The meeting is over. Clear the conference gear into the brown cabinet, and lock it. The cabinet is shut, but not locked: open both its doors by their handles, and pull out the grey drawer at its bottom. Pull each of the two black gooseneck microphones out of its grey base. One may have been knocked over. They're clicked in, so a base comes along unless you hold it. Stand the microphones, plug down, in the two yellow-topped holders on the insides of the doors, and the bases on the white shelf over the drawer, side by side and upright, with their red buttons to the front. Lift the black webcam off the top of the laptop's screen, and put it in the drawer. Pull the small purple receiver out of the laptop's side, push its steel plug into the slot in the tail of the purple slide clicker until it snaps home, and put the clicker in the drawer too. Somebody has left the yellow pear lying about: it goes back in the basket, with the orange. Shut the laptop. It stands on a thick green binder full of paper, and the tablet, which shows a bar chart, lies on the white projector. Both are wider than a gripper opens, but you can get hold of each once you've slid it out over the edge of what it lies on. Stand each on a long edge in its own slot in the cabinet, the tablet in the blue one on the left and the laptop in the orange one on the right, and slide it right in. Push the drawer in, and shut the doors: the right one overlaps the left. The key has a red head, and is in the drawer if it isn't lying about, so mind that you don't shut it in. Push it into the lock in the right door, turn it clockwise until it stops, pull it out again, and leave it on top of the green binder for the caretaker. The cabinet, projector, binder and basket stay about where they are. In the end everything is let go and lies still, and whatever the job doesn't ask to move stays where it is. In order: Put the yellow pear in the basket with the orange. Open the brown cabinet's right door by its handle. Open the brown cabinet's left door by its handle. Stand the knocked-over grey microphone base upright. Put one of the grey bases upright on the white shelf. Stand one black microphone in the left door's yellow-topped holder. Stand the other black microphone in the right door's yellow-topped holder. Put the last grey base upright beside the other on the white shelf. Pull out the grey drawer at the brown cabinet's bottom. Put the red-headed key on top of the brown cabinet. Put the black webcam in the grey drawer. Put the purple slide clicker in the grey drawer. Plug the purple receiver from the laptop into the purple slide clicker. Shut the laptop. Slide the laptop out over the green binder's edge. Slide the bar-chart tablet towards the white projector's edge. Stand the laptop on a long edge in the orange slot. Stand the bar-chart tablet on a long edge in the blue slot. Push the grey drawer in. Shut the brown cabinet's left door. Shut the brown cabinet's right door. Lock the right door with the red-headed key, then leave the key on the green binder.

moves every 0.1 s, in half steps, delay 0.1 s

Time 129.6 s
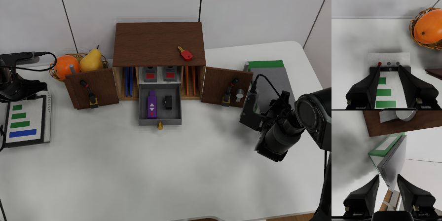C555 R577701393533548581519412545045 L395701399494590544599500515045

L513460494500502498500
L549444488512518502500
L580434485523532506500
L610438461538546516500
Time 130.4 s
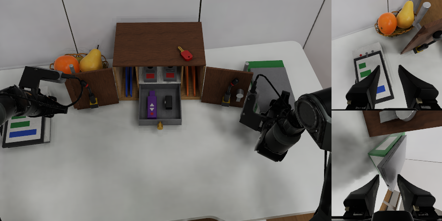C555 R577701393533548581519413545045 L418692380499576565597516483045

L513476360537524559500
L480484359526516565500
L460490360520508566500
L446502410508508574500
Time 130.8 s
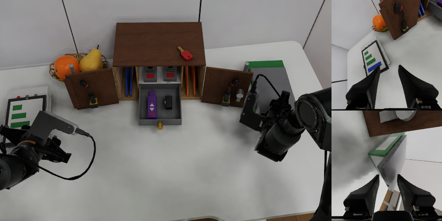C555 R577701393533548581519413545045 L419691358488565575586545475045

L438512458501506579500
L439526514490508586500
L444544544482506588500
L460540544482506574500
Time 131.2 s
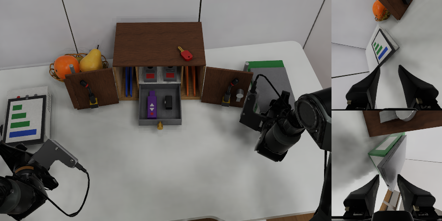C555 R577701393533548581519413545045 L409696350465558574557575468045

L474526538489504557500
L486506524497504532500
L495496515502502514500
L502492512505502505500
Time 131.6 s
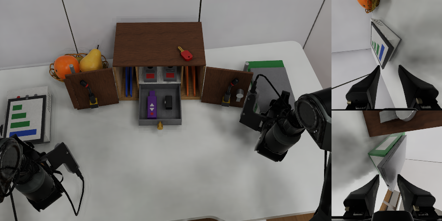C555 R577701393533548581519413545045 L403701355452552570533585459045

L504492511
L504492511
L504492511
L503494509
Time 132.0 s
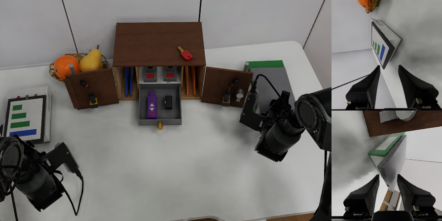C555 R577701393533548581519413545045 L403701355451551571531586460045

L503496507
L504498503
hold
hold
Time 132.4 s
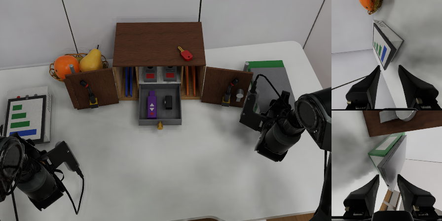C555 R577701393533548581519413545045 L404700356451550572531587461045

hold
hold
R500500500500502500460 L497504506
R500500500500502500460 L496506512498498500500
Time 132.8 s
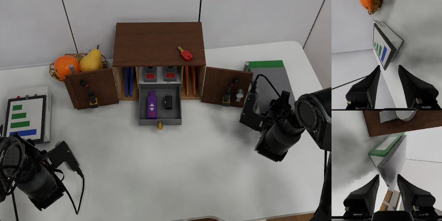C555 R577701393533548581519413545038 L404700356451550572531587461045

R500500500500502500470 L490510523
R499508496496500501476 L485514532498496500500
R499506496498500502476 L481522531
R498504498498500502476 L479526529
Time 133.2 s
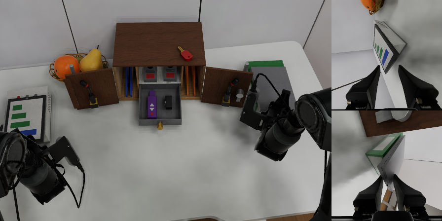C555 R577700394534547582518412543025 L402702361450549571532587463045

R500488498500500500490 L482522521
R500474500504500499490 L486518514
R501446504513500494490 L493512507
R505422507520500491490 L496508501
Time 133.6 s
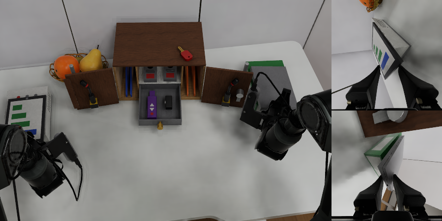C555 R577698394534546582518411542024 L400704364450549571532587462045

R507398509528502490479 L498506500
R507384509532502489481 L498506500
R495370491540502504485 L498506500
R486354475548502518487 L498506498
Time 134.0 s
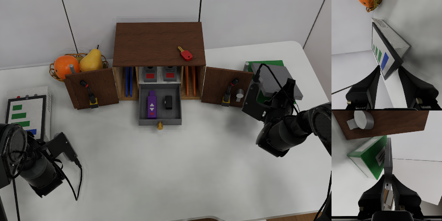C555 R577684394535535587516407532015 L400704364450549571532587462045

R477332454560502544487 L498504498
R474318437568502566487
R483324418570502582490
R493338406568500592490
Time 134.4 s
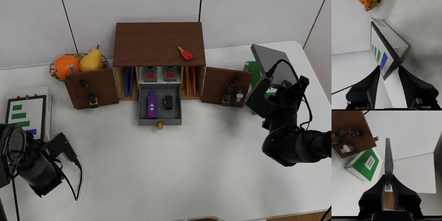C555 R571665386526524594540409512015 L399705364450551570533586461045

R501368405559496599490
R507394408552494602490
R487440429534492605490
R464478448518488604490
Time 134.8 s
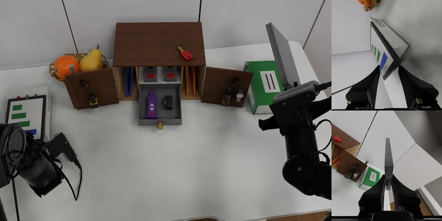C555 R568649369512510599586449495015 L399705364450551570532586461045

R435514461499488603490
R419534465487486603490
R407540471480492588490
R403546476476496573490
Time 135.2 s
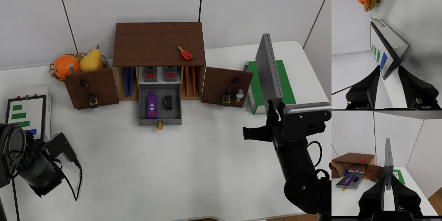C555 R555658362493523597600504506015 L399705364450551570532586461045

R391550495480502537490
R380548513486506512490
R378562527492506489490
R383576532495506479490
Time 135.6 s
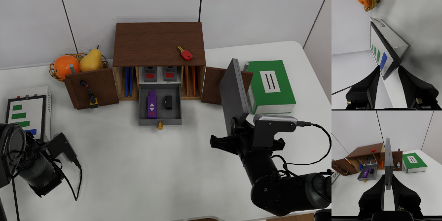C555 R535673362491539591599516503015 L399705364450551570532586461045

R402588531500506478490
R416594529502504478490
R444576535507504485490
R465556543509504491490
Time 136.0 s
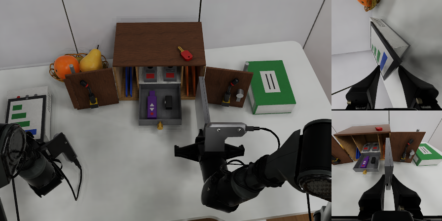C555 R522690364498547588600502501015 L399705364450551570532586461045

R479522541512502498490
R489500541514500500490
R495484530514500502490
R499482520512500500490
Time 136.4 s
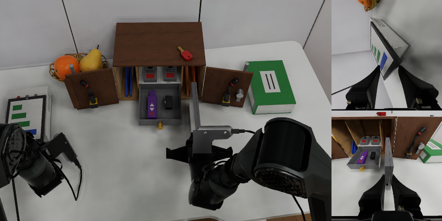C555 R519698368500547588600500501015 L399705364450551570532586461045

R499480516510500500490
R498480514510500500490
R500480514510500500490
R500480514510500502490
R498480512510500502490
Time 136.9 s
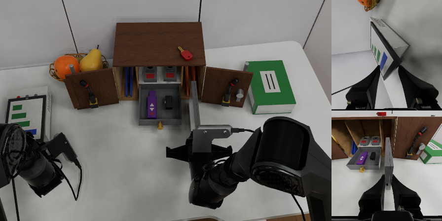C555 R519699369499547589600500501015 L399705364450551570532586461045

R498480510510500502490
R499482508508500499490
R499488506
R500492502
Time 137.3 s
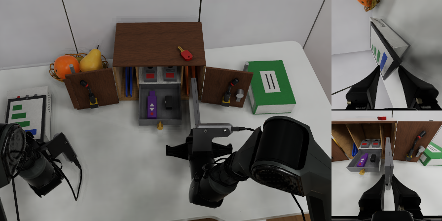C555 R519697370499544590600500501015 L399705364450551570532586461045

hold
hold
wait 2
R498498502504500501490
R498498502506500501490
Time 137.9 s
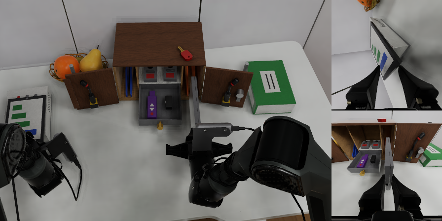C555 R519696371499543590600500501015 L399705364450551570532586461045

R498500502508500501490
R496502501506500499490
R497504504
R497504506
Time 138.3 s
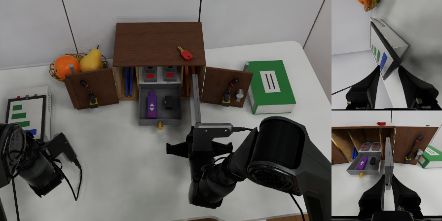C555 R519696371500539592600500500015 L399705364450551570532586461045

R496504510
R498504514
R499504516
R499506516
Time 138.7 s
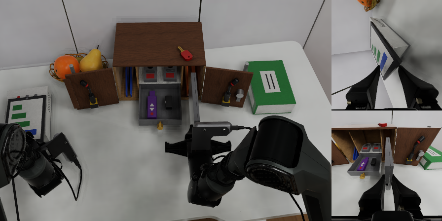C555 R518696373500538592600500500015 L399705364450551570532586461045

R499508516
R500510514
R498510514
R498510514
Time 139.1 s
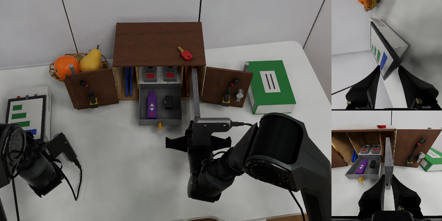C555 R518695376500537593600501500015 L399705364450551570532586461045

R498510514
R498512512
R498512512
R497512508
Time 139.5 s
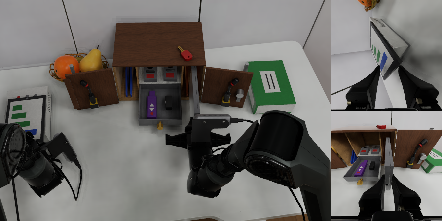C555 R518695378500537593600501500015 L399705364450551570532586461045

R497510504
R498510500
R498510500
R498510500
R498510500
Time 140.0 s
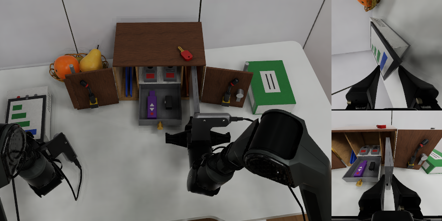C555 R518696379500538593600500500015 L399705364450551570532586461045

R498508498
R498506498
hold
hold
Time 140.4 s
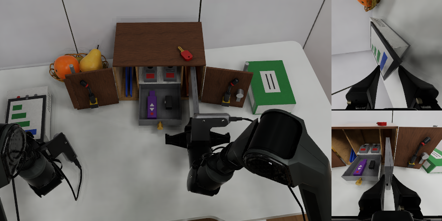C555 R518697379500539592600500501015 L399705364450551570532586461045

hold
hold
R498500510 L500500500500500500460
R499500518 L500500500500500500460
R500500540 L500500500500500500470
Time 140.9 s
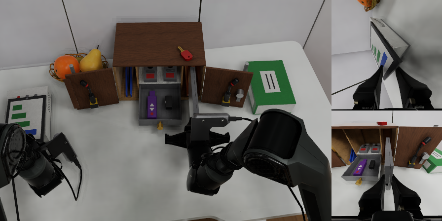C555 R518697379500539592600500501015 L399704364450549571532587462024

R499498557 L503512496496500497484
R499498571 L507522493493500495486
R498498577 L505520493493500495486
R497500579 L505512495494500497486
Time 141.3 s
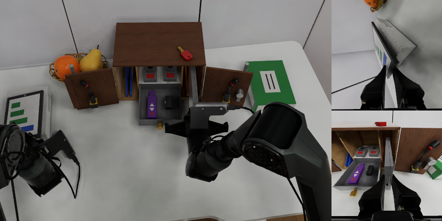C555 R518697390500539592600500500015 L399702365449546572530589465015

R497500579 L503502496
R497498579 L500476498502500502490
R498498577 L500452502507502507490
R499498567 L495424505514500514490
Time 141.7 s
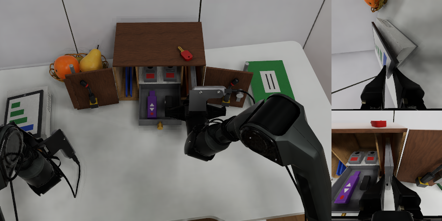C555 R518698403500540592600500500015 L399700365449546573531589465014

R499498557 L491402509519500519490
R499498542 L508394499525500508489
R499498532 L522392489529500497492
R498498526 L558412465538502466494
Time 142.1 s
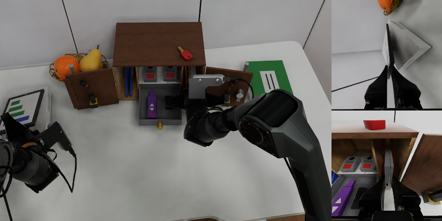C555 R518698411500540592600500500015 L400687365449539577529592472007

R498498522 L584426447548502443495
R499500518 L601442441553500422495
R498500514 L606454444553498409495
R499500508 L616474462544494402495
